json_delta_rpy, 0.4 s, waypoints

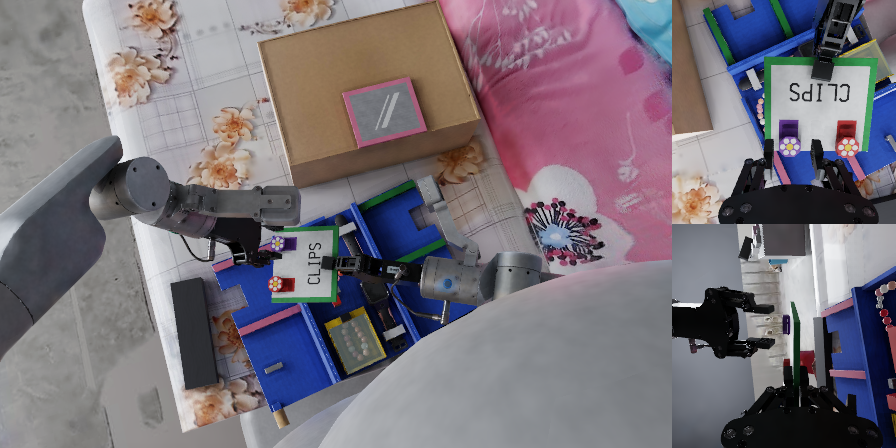R 305 2 150, 47 85 -26, -9 -25 -97, 5. L 359 72 167, -18 -51 -84, -94 33 0, 34. Camera 130 51 1026, 25 -8 -96, -31 -95 0

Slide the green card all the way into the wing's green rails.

{"right": {"position": {"x": -4.6, "y": -2.1, "z": 21.4}, "rotation": {"roll": -0.3, "pitch": -11.7, "yaw": 5.6}, "grip": 0.00}, "left": {"position": {"x": -28.4, "y": 42.4, "z": 54.6}, "rotation": {"roll": -20.6, "pitch": 13.3, "yaw": 10.1}, "grip": 0.43}}
